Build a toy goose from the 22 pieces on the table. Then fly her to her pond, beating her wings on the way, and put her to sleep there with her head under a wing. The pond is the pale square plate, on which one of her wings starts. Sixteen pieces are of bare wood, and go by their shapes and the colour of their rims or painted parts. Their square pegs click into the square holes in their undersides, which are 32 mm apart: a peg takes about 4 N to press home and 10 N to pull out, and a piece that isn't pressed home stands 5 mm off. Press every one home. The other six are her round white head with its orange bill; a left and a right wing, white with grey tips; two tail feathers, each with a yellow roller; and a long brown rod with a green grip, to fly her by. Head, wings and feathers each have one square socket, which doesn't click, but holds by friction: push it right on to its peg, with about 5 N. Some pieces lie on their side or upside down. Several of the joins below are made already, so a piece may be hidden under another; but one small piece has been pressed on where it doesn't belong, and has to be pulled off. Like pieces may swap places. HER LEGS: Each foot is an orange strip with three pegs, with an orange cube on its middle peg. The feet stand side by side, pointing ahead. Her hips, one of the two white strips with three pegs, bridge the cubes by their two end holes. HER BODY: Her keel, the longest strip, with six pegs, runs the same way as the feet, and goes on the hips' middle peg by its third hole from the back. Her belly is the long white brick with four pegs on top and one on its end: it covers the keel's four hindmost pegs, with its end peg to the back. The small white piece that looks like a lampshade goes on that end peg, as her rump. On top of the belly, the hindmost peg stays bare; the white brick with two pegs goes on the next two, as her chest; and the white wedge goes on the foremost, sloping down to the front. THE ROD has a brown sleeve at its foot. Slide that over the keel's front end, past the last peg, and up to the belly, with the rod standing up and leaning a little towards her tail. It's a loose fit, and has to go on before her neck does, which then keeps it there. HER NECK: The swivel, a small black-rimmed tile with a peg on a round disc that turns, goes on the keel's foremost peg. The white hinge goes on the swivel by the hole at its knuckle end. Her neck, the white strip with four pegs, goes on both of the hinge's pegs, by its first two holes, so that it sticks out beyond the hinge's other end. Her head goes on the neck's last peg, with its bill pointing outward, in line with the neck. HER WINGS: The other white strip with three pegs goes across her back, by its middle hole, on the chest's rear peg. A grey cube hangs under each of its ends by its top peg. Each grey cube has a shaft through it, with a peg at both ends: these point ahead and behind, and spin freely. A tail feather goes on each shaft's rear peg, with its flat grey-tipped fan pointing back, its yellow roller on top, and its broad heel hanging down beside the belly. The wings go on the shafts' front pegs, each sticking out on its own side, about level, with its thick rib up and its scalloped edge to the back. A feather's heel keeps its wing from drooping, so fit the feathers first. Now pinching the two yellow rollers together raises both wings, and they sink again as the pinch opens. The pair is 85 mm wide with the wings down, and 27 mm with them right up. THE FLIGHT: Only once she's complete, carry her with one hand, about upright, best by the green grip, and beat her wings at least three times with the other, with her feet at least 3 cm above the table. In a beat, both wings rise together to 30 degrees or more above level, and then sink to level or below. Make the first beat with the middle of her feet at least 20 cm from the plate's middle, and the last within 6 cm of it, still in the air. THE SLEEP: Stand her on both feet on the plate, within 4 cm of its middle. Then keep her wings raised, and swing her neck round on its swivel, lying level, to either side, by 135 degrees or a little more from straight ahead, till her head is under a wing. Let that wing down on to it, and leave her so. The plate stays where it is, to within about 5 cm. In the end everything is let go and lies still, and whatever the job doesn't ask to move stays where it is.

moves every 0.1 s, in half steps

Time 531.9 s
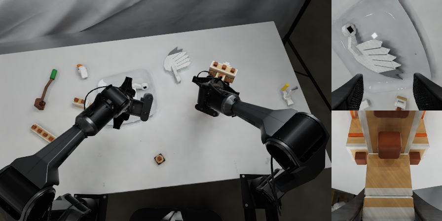C566 R540682350527574562410497543031 L458669329490591540473537411052

R496502498
R498498498
R500494498
R502496498
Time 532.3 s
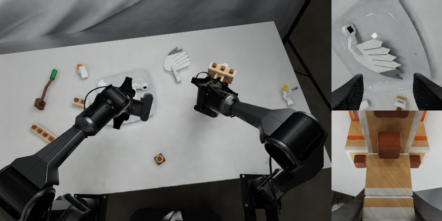C566 R540682349527574562410497543031 L458669329490591540473537411052

R502496500
R502496500
R502496500
R502496500
R502496500
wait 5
R500496496
R499496494
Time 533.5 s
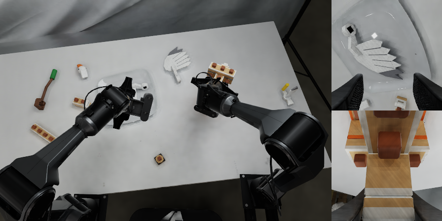C566 R539682349527574562410497543031 L458669329490591540473537411052

R498498496
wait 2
R500502500
R502504500
R504506500
